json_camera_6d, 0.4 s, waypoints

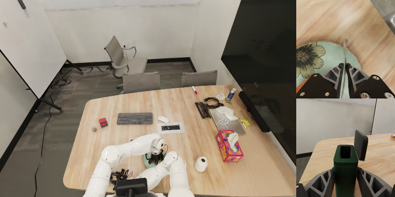R -286 578 1135, -92 -6 38, 32 -68 66, 32. L 59 496 1167, 2 85 52, -68 39 -62, 4. Camera 1248, -3 -70 -71
{"right": {"position": [-0.286, 0.578, 1.135], "rotation": [-0.221, -0.729, -0.648, 0.320, -0.681, 0.658], "gripper": 0.032}, "left": {"position": [0.059, 0.496, 1.167], "rotation": [0.732, 0.344, -0.588, -0.681, 0.389, -0.620], "gripper": 0.004}}

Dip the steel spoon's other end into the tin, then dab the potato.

{"right": {"position": [-0.286, 0.578, 1.135], "rotation": [-0.221, -0.729, -0.648, 0.321, -0.682, 0.658], "gripper": 0.022}, "left": {"position": [0.039, 0.453, 1.129], "rotation": [0.805, 0.012, -0.593, -0.453, 0.657, -0.602], "gripper": 0.000}}
